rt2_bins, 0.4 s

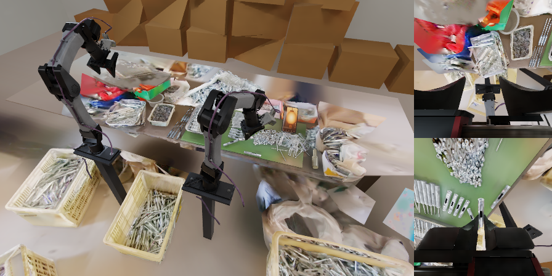R 283 -405 85, 19 -22 -96, -85 -52 -5, 12. L 277 358 296, 46 2 -89, 1 -100 -1, 87. Camera -500 -481 839, 66 25 -71, 35 -94 0

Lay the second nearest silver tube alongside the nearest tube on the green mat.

0 125 104 103 132 137 61 255 128 128 128 128 128 128 0
